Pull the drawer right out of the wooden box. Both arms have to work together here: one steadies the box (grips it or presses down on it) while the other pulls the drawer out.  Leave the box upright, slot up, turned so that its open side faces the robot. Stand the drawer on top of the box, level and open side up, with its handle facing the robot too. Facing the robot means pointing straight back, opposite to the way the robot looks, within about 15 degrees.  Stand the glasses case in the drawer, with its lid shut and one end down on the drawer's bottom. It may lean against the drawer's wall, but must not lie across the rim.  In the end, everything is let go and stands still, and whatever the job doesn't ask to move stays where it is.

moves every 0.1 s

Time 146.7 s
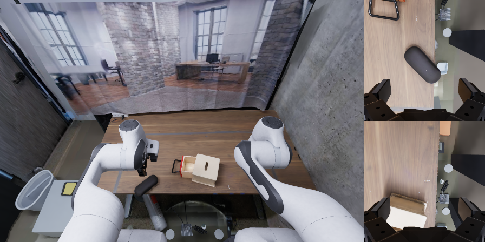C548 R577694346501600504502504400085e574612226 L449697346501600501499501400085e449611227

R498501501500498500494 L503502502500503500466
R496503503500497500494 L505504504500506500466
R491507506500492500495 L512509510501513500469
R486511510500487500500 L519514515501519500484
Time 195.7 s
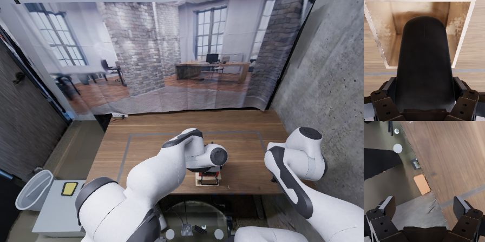C548 R608701337499600499542501591073e577614223 L532711377501583556400500502067e460605270

L507511504
L507508505
L507507505
L507506505
L507506504
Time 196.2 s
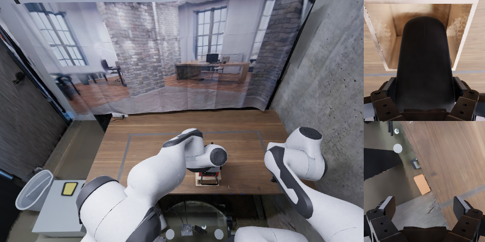C548 R608701337499600499542501591073e577614223 L532712377501583556400500502067e461605271

L507506504
L506504505
L506501505
L504499504
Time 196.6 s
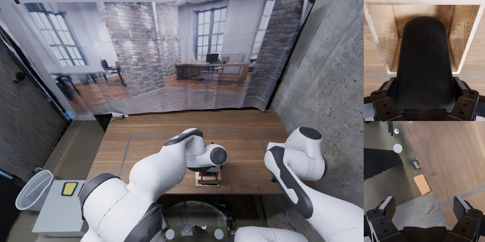C548 R608701337499600499542501591073e577614223 L533714378502584554400501502067e461605273

L502498503
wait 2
L498499499
L498499499
L498499499
L498499499
L498499499
L498499499
L498499499
L498499498
L498499498
L498499498
L499499499
hold
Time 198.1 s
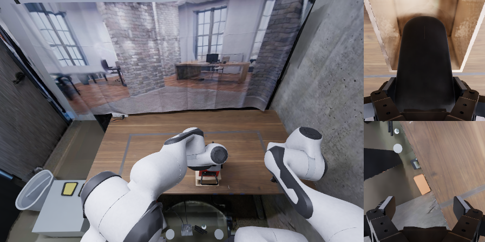C548 R608701337499600499542501591073e577614223 L534714379502584554400501502067e461605274

L499499499500500500518
L499499499500500500518
L499499499500500500518
L499499499500500500512
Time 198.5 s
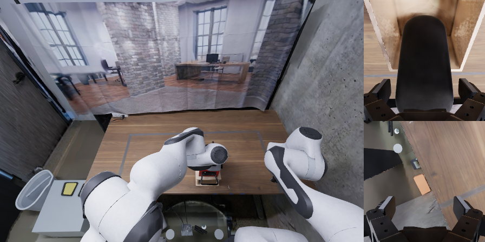C548 R608701337499600499542501591073e577614223 L534713379502584555400501502085e461605274

L499494495
L498490491
L498476483
L497464475
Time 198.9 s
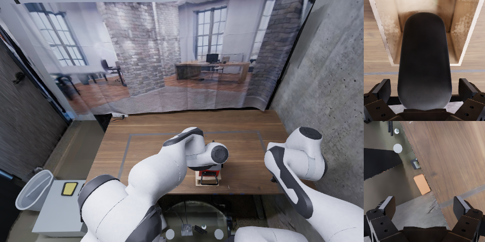C548 R608701337499600499542501591073e577614223 L534710379502583555400501502085e461605271

L497450473
L496442473
L496441479
L495443484
